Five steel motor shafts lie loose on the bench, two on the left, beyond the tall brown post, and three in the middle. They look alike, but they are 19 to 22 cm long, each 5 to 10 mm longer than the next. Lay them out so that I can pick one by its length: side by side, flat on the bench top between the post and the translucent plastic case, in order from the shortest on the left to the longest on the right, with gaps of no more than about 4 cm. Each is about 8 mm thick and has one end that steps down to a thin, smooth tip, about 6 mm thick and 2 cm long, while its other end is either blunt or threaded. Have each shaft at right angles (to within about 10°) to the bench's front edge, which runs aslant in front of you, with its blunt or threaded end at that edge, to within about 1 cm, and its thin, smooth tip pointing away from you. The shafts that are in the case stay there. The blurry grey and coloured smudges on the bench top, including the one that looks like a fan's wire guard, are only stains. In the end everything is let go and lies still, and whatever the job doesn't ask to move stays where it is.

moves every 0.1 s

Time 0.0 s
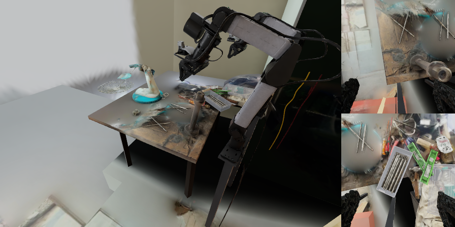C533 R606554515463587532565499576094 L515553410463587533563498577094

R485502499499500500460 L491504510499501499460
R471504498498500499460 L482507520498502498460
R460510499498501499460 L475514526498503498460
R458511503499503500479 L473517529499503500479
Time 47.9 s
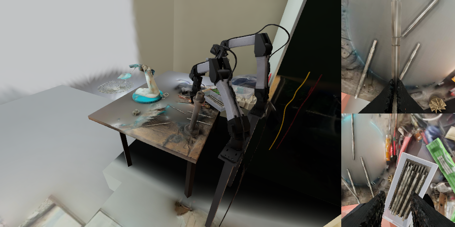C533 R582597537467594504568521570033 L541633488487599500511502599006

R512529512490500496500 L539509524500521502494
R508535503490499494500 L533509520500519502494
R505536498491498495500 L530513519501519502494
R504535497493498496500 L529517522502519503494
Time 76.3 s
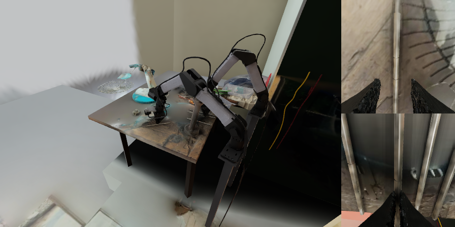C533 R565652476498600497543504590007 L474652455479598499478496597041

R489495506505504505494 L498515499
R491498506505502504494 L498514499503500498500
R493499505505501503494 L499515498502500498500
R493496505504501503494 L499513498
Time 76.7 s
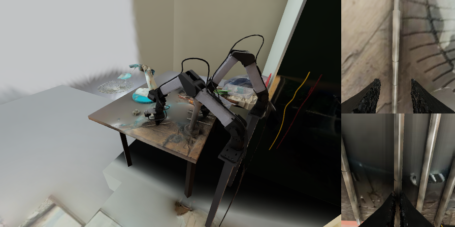C533 R565655476497600500545502589007 L474656455480598501477494597041

R491495505504501503494 L499512498
R490495505503501504494 L500512498
R491496505503501503494 L500512498
R491495504503501503494 L500511498
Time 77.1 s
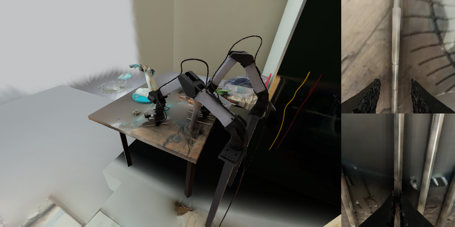C533 R565658477496600501545501589007 L473658455480598502477494597041

R492492504502501503494 L500509498
R492490504502501503494 L500507498
R493490503502501502494 L500507498
R494490503502501502494 L500507497
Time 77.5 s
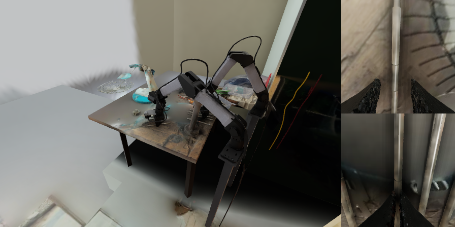C533 R564658477495600501545501589007 L473658455480598502477494597041

R494489503 L500507498
R494489503 L500507498
R494489503 L500507497
R494489503 L500507498
R494489503 L500507498
R494489503 L500507498
R494489503 L500507498
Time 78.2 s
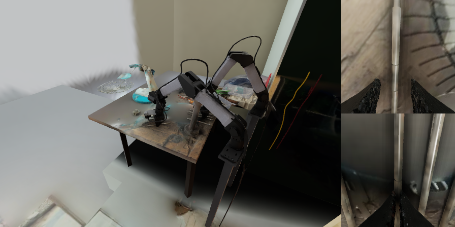C533 R564658477495600502545500589007 L474658455480598502477494597041

R494490502 L500507498
R494490502 L499507498
R496491501 L499509497500500499483
R497493500 L499512497500500499483
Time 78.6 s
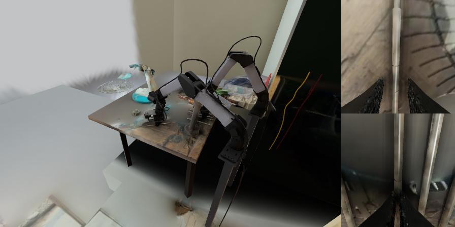C533 R564658477495600502546500589007 L473659455480598502478494597029

R497493500501500502515 L500511498500500499467
R497492501501500502515 L502511500500500499475
R497489501501500502512 L503497500500500499492
R496486502 L503483501500500499494
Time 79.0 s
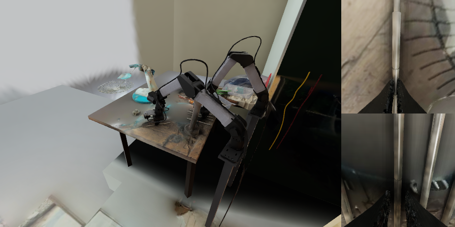C533 R564659477496600502546500589021 L472659455480598502478494597007

R496473502 L509463506500500498494
R496459502 L514443511500500499494
R498438504500500503500 L528430519500505499494
R496442504500500504500 L524432519501505501494
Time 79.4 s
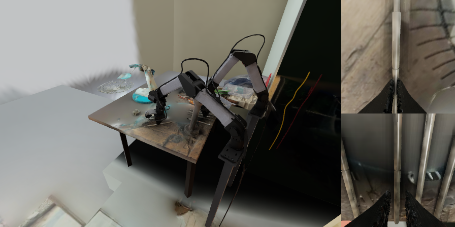C533 R565652477495600502546500589021 L477655455483599499479497598007

R497433507499500505500 L531425528503510503494
R501437510498500506500 L537436524502510502494
R506436514496500507500 L545447518500511501494
R507435516495499510500 L548455516500512500494
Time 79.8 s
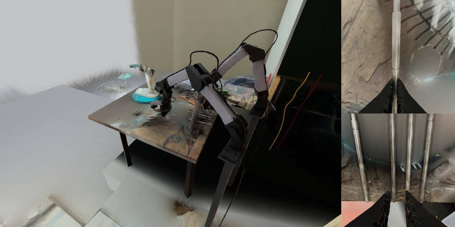C533 R565637481490599503548502588021 L487644462483598502490496599007

R506450509495498508500 L535461512500509501494
R510455507493497508513 L532462512501509502494
R515457508491496508513 L534462513502509503494
R518451512490496510507 L541462514502511503494
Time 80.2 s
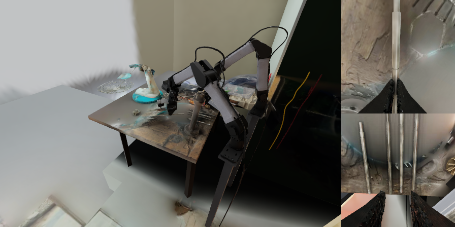C533 R567627486483598499548509587033 L499643464486599500499500600007

R514458509492497509500 L530462516503509504494
R514459507492495510500 L529464519505509505494
R516460507491495510500 L530467517505509505494
R519454511490495512500 L537469515504510505494
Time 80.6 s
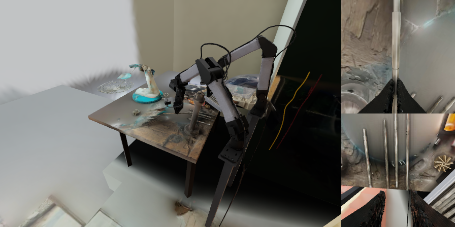C533 R572618492476597494548518586033 L511642466487599500508501600007

R514459509492496511500 L528468517505509505494
R513458508493495513500 L529469518505509507494
R512457510493494515500 L529471517505509508494
R514450517493494518500 L535473515504510508494
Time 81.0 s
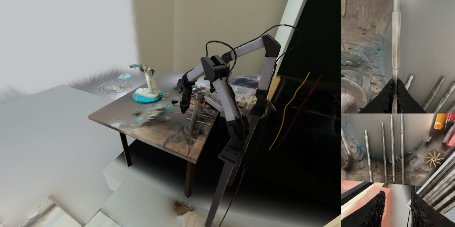C533 R578612498469594487548527584033 L522642469487599501519502598007

R509454513495495516500 L526472515504508508494
R507457513496494516500 L525474515505508508494
R510461512497494515500 L525477513505507509494
R515460519497496516500 L531479511504508509494
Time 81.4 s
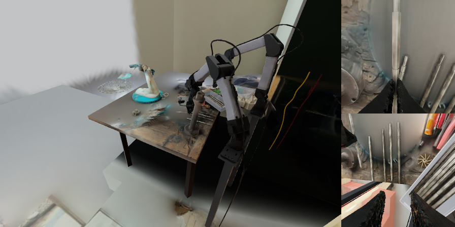C533 R583607506461591484546534582033 L533644471485599501529504596007

R511464515498497514500 L524477512505506508494
R506475507500495511500 L524481513506507508494
R503488501500495507500 L523485512506506509494
R505496503501496505500 L527490510506507509494
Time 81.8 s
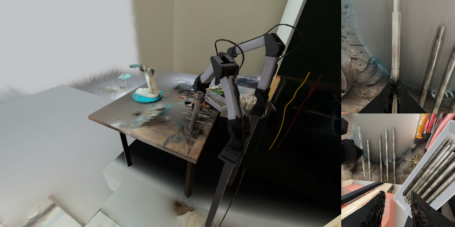C533 R587604512457589484545536582033 L544648471483599501539506592007

R504496502500497505500 L520485512506505508494
R502501500499498505500 L514490512507504505494
R499503498499498504500 L506493511508502503494
R498505497500498504500 L505499507507502502494
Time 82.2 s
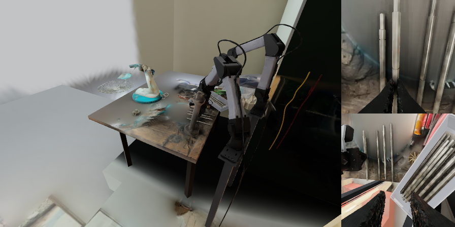C533 R589607512458589483545536581033 L550652471482598503544505590007

R496501500501498505500 L504497506505502502494
R495497501501498506500 L503497508505502500494
R494493502501498506500 L503498509505502499494
R495493501501498505500 L503501506503501499494
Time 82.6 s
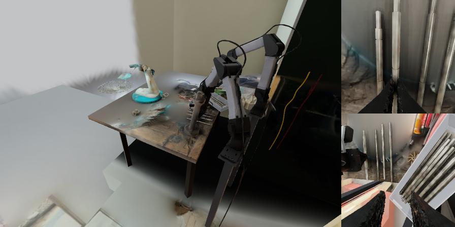C533 R589609512458589483545536581033 L550654472482598507545502589007

R495493500500498505500 L503503503502501499494
R496492500500498505500 L503503502
R496492500501498505500 L503502502
R495491500501498505500 L502502503
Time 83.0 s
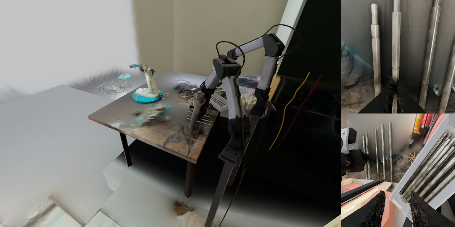C533 R589609512458589483546536581033 L551657471484598507545502589007

R495491500501498505500 L502502503
R496491500501498505500 L502501503
R496491500501498505500 L502498502
R496491500501498505500 L502495503
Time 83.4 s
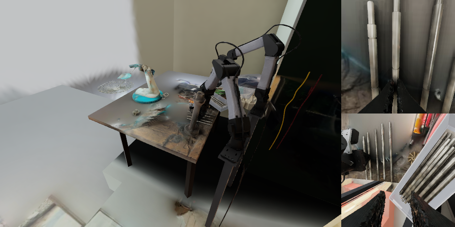C533 R589609512458589483546536581033 L551658472483598507545501589007

R496491500501498505500 L502495502
R496491500501498505500 L502495501
R496491501501498505500 L502495501
R496492500501498505500 L502495501
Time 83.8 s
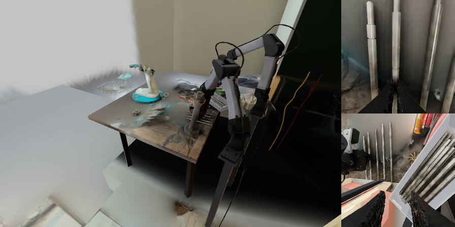C533 R589609512458589483545536582033 L551658472483598508545501589007

R496492500500498505500 L502495501
R496492500500499505500 L502495501
R496492500500499504500 L502495501
R497492500500500504500 L501495501
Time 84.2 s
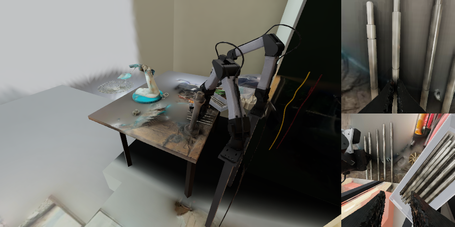C533 R589609512457589483544537582033 L551658472483598508545501589007

R497493501501500504500 L501495501
R497493501500500504500 L500495502
R497493500500500504500 L500495502
R497493500500499504500 L500495502
R497493500500499504500 L500495502
R497493500500500504500 L501495502
R498493500500500503500 L500495502
R498493500500500503500 L500495502
R497493500500500503500 L501497502
R498493500500500503500 L500500502
R498493500500500503500 L500499502501500500515
R498493500500500503500 L500499502501500500515
R498493500500500503500 L501496501501500500512
R498493500500500503500 L500494501
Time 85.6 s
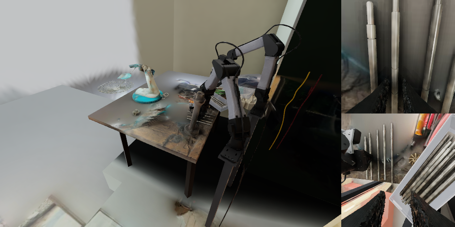C533 R588609512457589483543537582033 L551659472483598508545501589020

R498493500500500503500 L500481501
R498493500 L500468502
R498494500 L498448502501500501500
R498495501 L495430504501500503500
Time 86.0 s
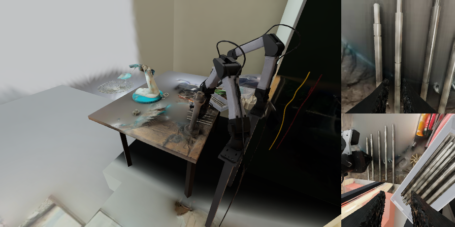C533 R588608511456588482543538582033 L551653471484598507546502589020

R499495501 L491418507503500506500
R499495501 L488415507503499508500
R499495501 L484418502501499510529
R499495501 L481421499499499511529
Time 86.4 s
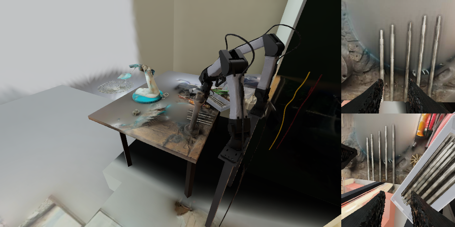C533 R588608511456588482543539582033 L548631476479597512545499589041

R499495501 L477431500498499509515
R499495501 L473438501498499507500
R499495501 L480464498498500504500
R499495501 L486486493498500501500
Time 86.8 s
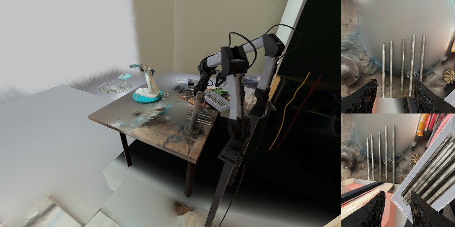C533 R588608511456588482543539582033 L543616480475596514545499589049

R499495501 L494503489497500500500
R499496501 L498507492498501499500
R499498501 L499507495
R499499501 L498503498
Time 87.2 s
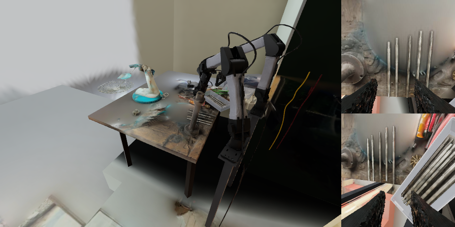C533 R588607511455588483543538582033 L543619477476596511547502588049

L498503501
L497504502
L497505502
L497507502502499499500
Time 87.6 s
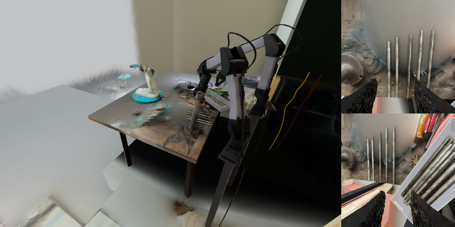C533 R588607511455588483542538582033 L543621477476596511547502588049

L497505502
L497503503
L497502502
L497502502
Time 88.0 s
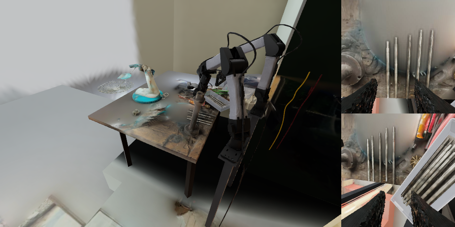C533 R588607512455588483542538582033 L543622477477597512547501588049

L497502501
L497502501
L497502501
L497502501
L497502501
L497502501
L497502501
L498502500
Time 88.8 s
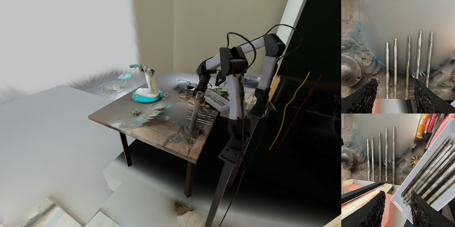C533 R588607512455588483542538582033 L542621477477596512546500589049

L499502500
L500502500
L501502499
L501502499
L500502499
hold
hold
L501502499
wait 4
L507506512499500499477
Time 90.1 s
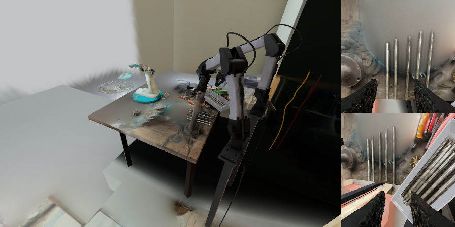C533 R588607512455588483542538582033 L542622477477596512546500589043

L513510524499500498477
L516517533499499498488
L520519534500499497500
L522520530500498497500
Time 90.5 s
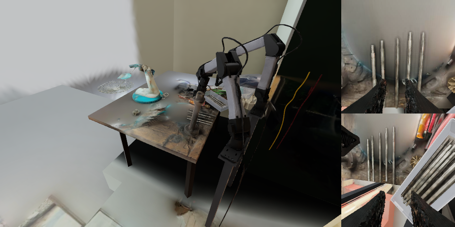C533 R588607512455588483542538582033 L545631487478597511547500588027

L518526524499497496500
L515530520499497496500
L513532518499497496500
L511533512499498495500
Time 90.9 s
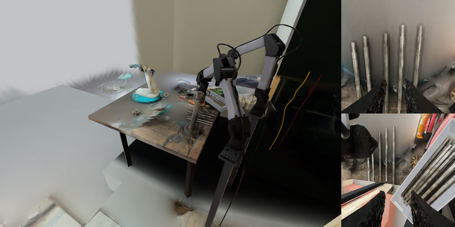C533 R588607512455588483542538582033 L548643491482598506546502589027

L509530509500499494500
L508525506500499494500
L506516507501499495500
L505513506501499496500
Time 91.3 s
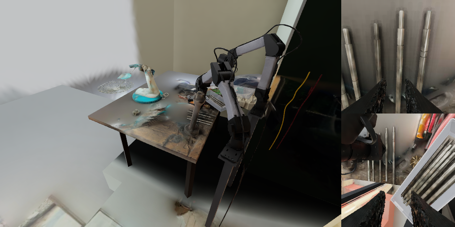C533 R588607512455588483542538582033 L551653490488599504546503589027

L503511505502499497500
L501509504502499497500
L501509502
L500511499500499498500
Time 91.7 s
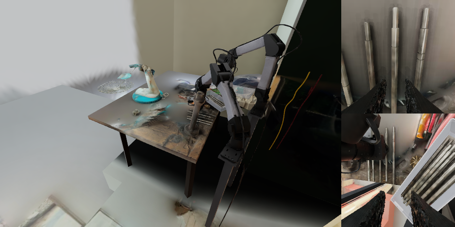C533 R588607512455588483542538582033 L551656492490599506546500589027

L501510497
L501510497
L500510497
L500511498
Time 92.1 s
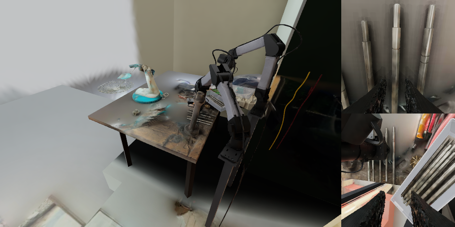C533 R588607512455588483542538582033 L551658491490599506546500589027

L500510498
L500507497
L500506497
L501506496
L501506496
L501506496
L501506496
L501506496
L501506496
L501506496
L501506496
L501506496
L500506496
L501506496
L501509496
L501512496
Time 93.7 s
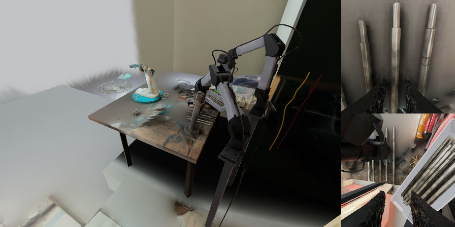C533 R588607512455587483542538582033 L551659491490599506546500589027

L501512496498500499473
L501512496498500499473
L501512497498500498491
L502511497498500498494
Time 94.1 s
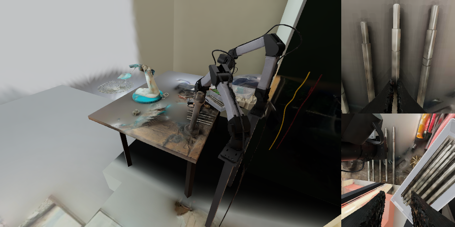C533 R588607512455587483542538582033 L551659491490599505546500589007

L502511497498500498494
L502511497498500498494
L504493500499500502494
L505475504500499505494
L507469503500499504494
L508464501500499502494
L507471501500500500494
L504476501
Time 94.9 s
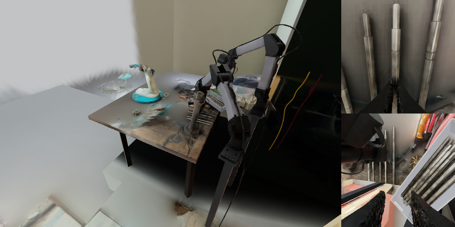C533 R588607512455587483542538582033 L552659490489599503546502589007

L503481503502499499494
L503484503
L502487502502499498494
L503486502
L504489502
L504492502
L504495503
L504496502
L504496502
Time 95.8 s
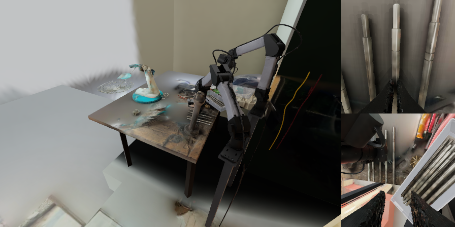C533 R588607512455587483542538582033 L552659490489599504546502589007

L504495501
L504495501
L504495501
L504495501
L504495501
L504495501
L504495501
L504495501
L504496501
L504495501
L504495501
L504495501
L504498501
L504501501
L504501501500500498515
L504500500500500498515
L504498500500500498512
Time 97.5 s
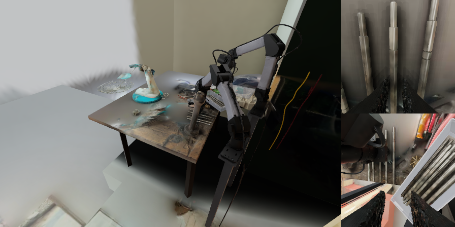C533 R588607512455587483542538582033 L553659491491599504546500589020

L502495499
L501482499
L501468499
L498448498500500502500
L494427498500500504500
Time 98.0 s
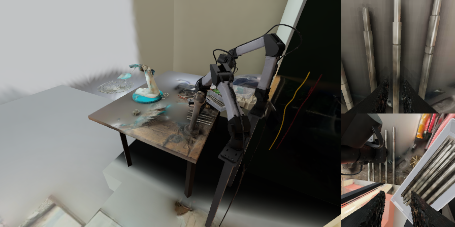C533 R588607512455587483542538582033 L553656489492600503546501589020

L487411500502500509500
L487426503503500509500
L483427499503499512500
L477430491501499514529
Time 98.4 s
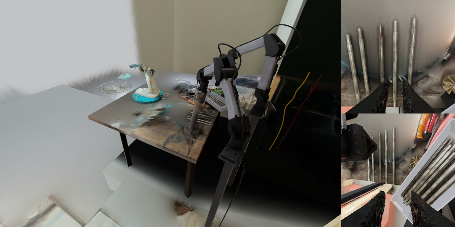C533 R588607512455587483542538582033 L551638491487599507546500589027

L471423488500499516529
L474433492501499514515
L467436491503500513500
L462443485503500511500
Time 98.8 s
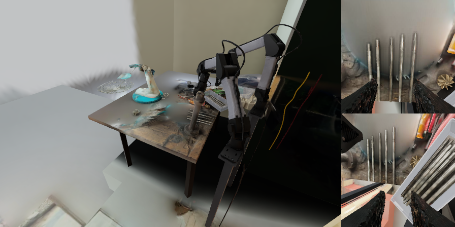C533 R588607512455587483542538582033 L545623490479597509545502589048

L469463485502500508500
L479478489502501505500
L492492492501502503500
L497498498502502502500
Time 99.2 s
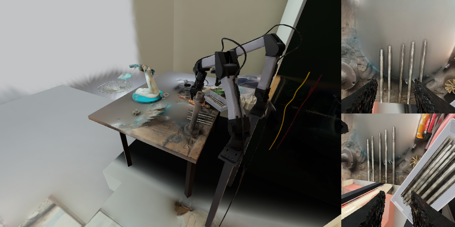C533 R588607512455587483542538582033 L539622485478597507544504590048

L498495503504502502500
L498492506505502502500
L499491507505502502500
L499491507505501502500
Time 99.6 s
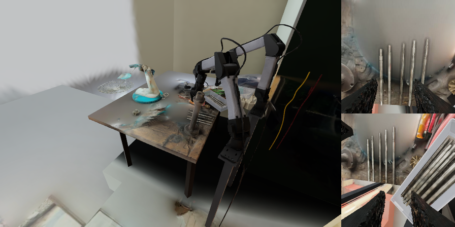C533 R588607512455587483542538582033 L540624485478597508545503589048

L498492506505501502500
L498492505504501502500
L498490505504501502500
L498487506504501503500
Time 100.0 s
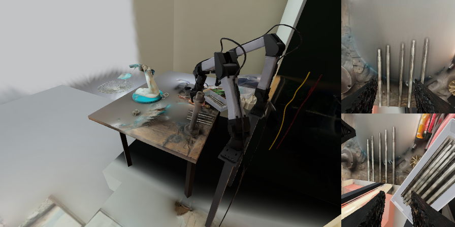C533 R588607512455587483542538582033 L540626485479597509545502589048

L498487505503501503500
L498486504503501503500
L497486503503501502500
L497486503503501502500
L498486504503501502500
L498486504503501503500
L497486504503501503500
L497486504503501503500
L497486503503501503500
L498486503503501503500
L497486503503501503500
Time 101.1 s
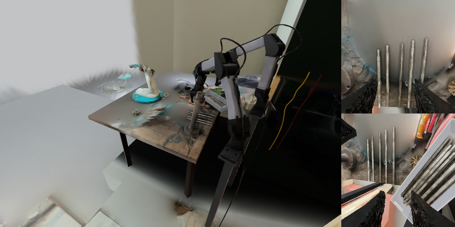C533 R588607512455587483542538582033 L540626485479597509545502589048

L497485504503501503500
L497485504503501503500
L497485504503501503500
L497485504503501503500
L497485504503501503500
L497485504503501503500
L497485504503500503500
L497486504503500503500
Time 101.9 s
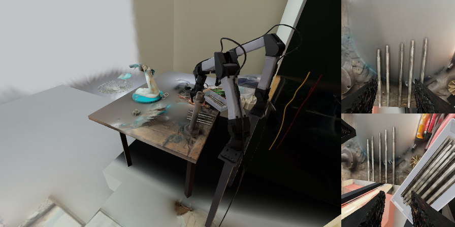C533 R588607512455587483542538582033 L540626486479597510546501589048

L497487503503500502500
L496490503
L497492502
L498492502
